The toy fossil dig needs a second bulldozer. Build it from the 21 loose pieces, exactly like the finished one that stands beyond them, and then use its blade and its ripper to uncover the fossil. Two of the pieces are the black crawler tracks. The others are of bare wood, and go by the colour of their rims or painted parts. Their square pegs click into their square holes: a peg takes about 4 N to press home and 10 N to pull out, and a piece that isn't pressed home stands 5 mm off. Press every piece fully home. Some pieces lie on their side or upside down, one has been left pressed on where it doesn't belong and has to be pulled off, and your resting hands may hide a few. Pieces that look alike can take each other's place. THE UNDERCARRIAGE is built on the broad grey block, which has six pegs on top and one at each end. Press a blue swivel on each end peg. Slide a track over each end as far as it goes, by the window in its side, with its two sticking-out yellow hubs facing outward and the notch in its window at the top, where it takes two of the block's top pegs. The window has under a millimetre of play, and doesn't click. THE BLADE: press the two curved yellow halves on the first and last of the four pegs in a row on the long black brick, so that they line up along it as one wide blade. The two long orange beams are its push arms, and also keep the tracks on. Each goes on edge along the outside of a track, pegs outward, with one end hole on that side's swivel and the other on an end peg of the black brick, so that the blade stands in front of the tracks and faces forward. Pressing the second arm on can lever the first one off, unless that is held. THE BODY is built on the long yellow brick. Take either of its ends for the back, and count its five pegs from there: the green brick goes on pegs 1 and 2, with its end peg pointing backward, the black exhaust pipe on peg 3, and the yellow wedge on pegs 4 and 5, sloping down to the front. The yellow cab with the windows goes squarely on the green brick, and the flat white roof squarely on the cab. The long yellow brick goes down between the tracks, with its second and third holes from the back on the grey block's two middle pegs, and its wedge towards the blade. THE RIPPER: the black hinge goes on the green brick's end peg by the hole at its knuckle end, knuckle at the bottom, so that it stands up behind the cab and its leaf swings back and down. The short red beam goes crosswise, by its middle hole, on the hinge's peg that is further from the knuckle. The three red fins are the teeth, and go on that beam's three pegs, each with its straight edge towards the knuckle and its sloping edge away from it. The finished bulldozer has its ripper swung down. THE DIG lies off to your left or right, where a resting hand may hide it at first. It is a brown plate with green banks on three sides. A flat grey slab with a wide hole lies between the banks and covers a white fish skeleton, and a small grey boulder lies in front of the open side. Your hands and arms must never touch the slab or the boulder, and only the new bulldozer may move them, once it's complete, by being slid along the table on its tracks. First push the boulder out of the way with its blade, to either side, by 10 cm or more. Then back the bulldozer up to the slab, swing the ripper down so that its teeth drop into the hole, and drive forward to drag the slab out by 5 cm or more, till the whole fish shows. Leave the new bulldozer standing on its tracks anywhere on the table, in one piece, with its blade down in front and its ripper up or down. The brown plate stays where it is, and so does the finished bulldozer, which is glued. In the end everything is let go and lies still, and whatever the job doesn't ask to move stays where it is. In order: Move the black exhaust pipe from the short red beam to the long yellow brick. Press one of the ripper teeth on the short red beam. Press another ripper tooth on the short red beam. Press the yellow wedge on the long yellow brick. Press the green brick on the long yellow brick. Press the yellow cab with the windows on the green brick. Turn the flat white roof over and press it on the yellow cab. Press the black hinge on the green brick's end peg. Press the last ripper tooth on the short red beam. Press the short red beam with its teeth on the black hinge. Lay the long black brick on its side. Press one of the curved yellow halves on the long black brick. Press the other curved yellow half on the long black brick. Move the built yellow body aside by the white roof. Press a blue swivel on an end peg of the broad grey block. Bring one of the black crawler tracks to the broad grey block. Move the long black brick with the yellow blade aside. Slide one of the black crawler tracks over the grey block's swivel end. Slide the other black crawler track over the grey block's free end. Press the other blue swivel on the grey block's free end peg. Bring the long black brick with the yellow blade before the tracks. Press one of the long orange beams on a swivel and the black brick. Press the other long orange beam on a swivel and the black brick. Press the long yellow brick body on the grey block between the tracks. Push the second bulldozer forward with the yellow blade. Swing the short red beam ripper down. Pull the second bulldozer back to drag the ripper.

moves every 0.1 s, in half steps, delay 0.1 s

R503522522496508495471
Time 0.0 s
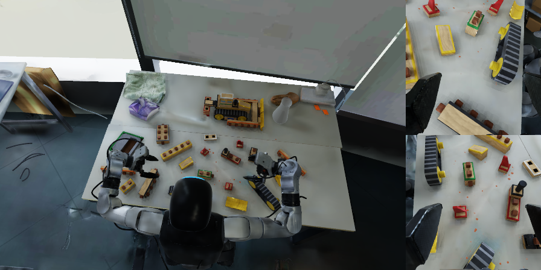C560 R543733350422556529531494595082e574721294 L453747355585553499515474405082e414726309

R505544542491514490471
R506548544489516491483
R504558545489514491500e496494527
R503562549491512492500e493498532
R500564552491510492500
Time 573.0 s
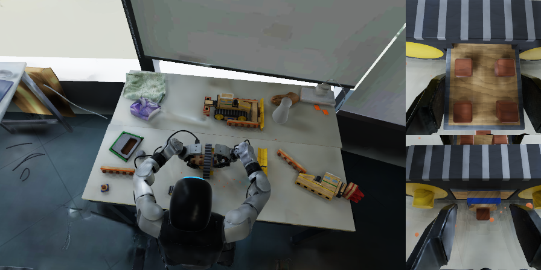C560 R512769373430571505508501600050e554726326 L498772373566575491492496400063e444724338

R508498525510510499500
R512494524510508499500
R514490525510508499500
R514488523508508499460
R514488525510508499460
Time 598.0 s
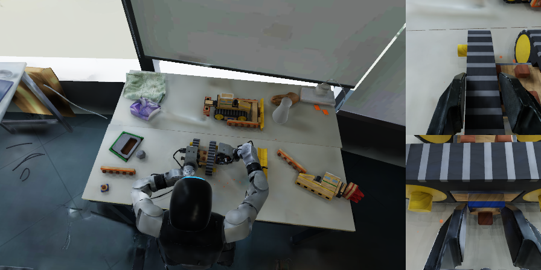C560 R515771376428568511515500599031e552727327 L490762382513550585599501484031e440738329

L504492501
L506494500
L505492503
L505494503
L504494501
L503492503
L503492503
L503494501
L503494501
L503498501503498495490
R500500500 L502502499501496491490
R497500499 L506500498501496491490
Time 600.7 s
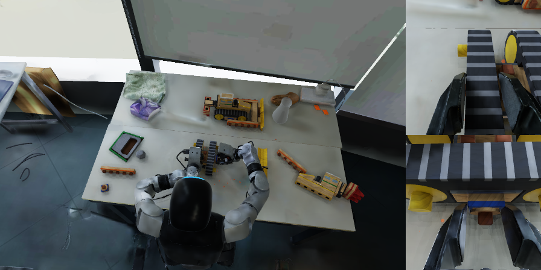C560 R515771376427568511515500599031e553727326 L494762381515550585599497484031e443740329

hold
hold
hold
hold
R494500489 L500500487
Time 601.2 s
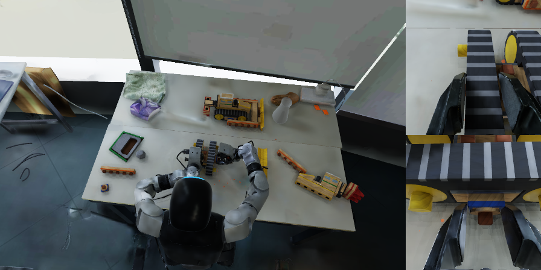C560 R515771376427568511515501599031e553727326 L494762381514550585599497485031e443740329

R493500477502496499490 L496498476502498499490
R491500471 L496498468
R490502474 L495498472500498500490
R489502478498496501490 L497498478
R492502482 L498498480502498499490
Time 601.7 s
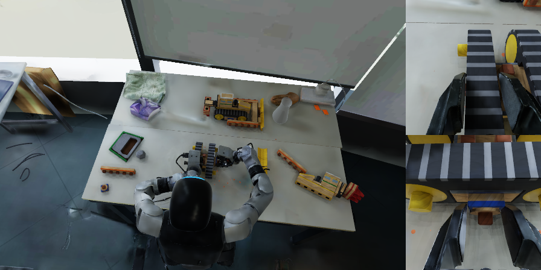C560 R514771372428568510513499599031e556727323 L493762377513550586599497487031e442741327

R492502482 L498498480
R494502481 L498498480
R494502483 L499498484
R496502489 L501500489
R496504493 L503500495e505512490
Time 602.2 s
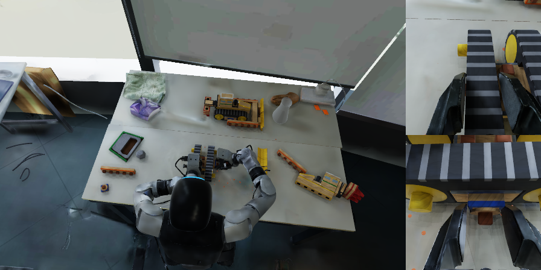C560 R514771369428569509512499599031e559726322 L492762374512549586599497488031e441742326

R496504495 L503502497e505512490
R497504497
R499504496
R499504496
R499502496
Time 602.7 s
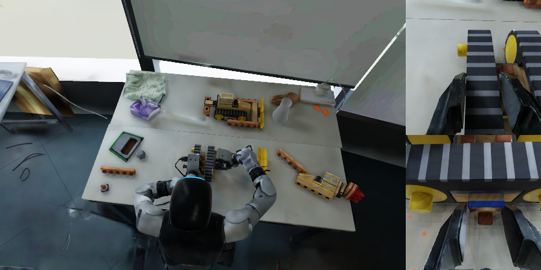C560 R513771369428569509512499599031e559726321 L492762373512549587599497488031e442743325

R497502497
R497502497
R499502496
R499502496
R497502497
R497502497
R497502497
R497502497
R497502497 L501500497498500501521
R497502497 L501500497498500501521
R497502497 L500498500500498500517
R499502496 L493494504
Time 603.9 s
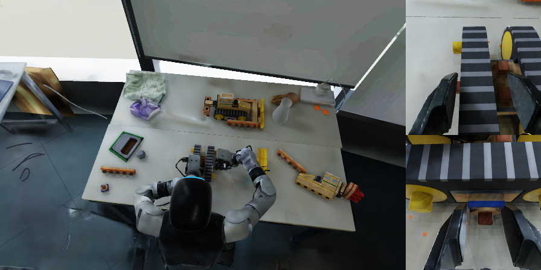C560 R513771369428568509512500599031e559727321 L493763372513550586599497486049e442744324

R499502496 L493494504
L494494506
L494494506
L494494506
L492494507
L492474507
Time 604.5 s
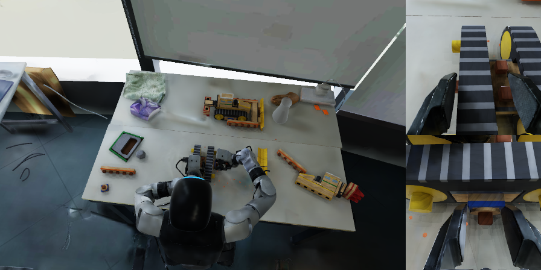C560 R513771369427568509512500599031e559727321 L494763372513550586599497486050e442744324

L494454506
L500432515512508505500
L506424525522520510500
L509428529526528515500
L514432525524530517500
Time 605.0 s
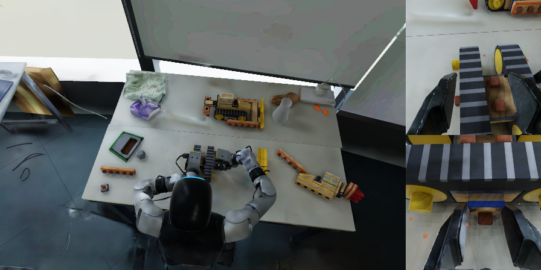C560 R513771369427568509512500599031e559727321 L495754374518545587598503478050e441739328

L513438521523532518500
L511442520521532520500
L506450517520530523500
L507452515518530524500e482458510
L502462512517530526500
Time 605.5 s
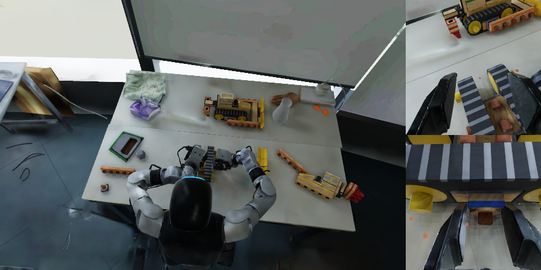C560 R513771369427568509512500599031e559727321 L498743377536537586586522454050e437728333

L498464513515530527500
L488466516516528529500
L486472515514528529500
L478482511510526532500
L475488512509524533500
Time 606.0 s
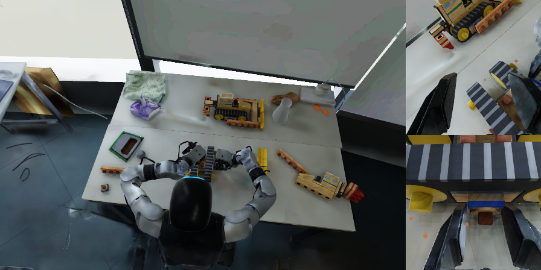C560 R513771369427568509512500599031e559727321 L498740377548542577565542436050e432719333

L468494510505522534500
L462496512505522534500
L452500513503520537500
L445504513502518537500
L439506511498514539500
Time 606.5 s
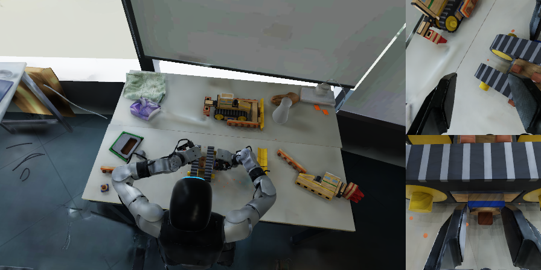C560 R513771369427568509512500599031e559727321 L491744376549558565537554424050e427711331

L432508511498512539500
L422510512496510539500
L416512512496508539500
L443502512500504525500
L443500512499502523500
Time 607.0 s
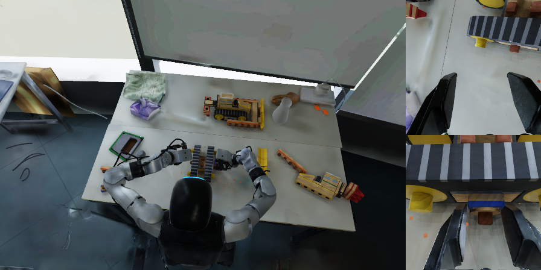C560 R513771369427568509512500599031e559727321 L476750375537576554512553416050e423704327

L434500511496500527500
L436496516499498523500
L433498513499498523500
L425500509496498527500
L428496511498496526500
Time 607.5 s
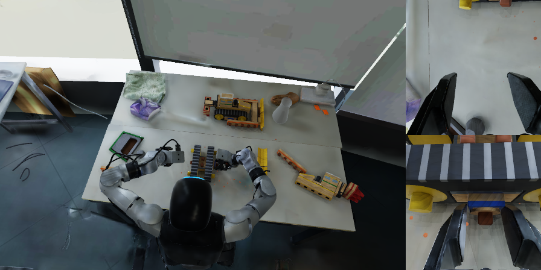C560 R513771369427568509512500599031e559727321 L464754373522586545500546411050e421701324

L427498507497496524500
L422500504495494525500
L422498506497492524500
L423498504495492525500
L416496500493490525500
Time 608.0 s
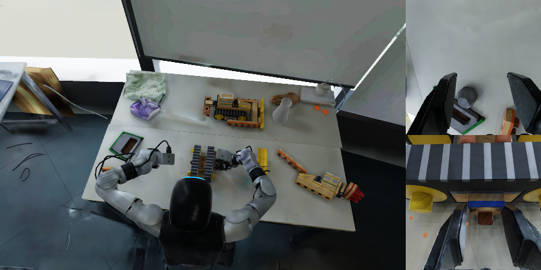C560 R513771369427568509512500599031e559727321 L448758370504593536494536407050e419700320

L418496499495490525500
L418496495495490525500
L417496491493488525500
L418494493493488523500
L419496490493486523500
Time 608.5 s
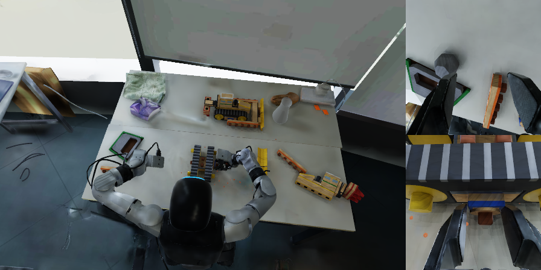C560 R513771369427568509512500599031e559727321 L432760364485596525494524403050e417699317

L415498485493484523500
L419496484495484523500e491508484
L418498480493482523500
L420494481495482523500
L427490488498482520500
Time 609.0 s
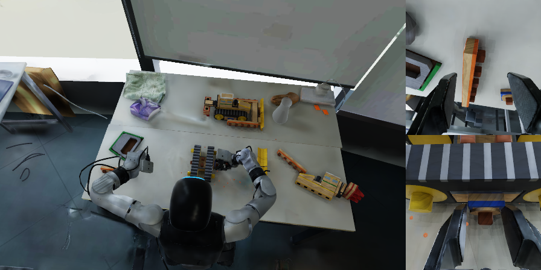C560 R513771369427568509512500599031e559727321 L417763357468594510501511401050e416700315

L422498473494480521500
L427500469492478521500
L431500470493480519500
L449496485498484513500
L456496487499488511500
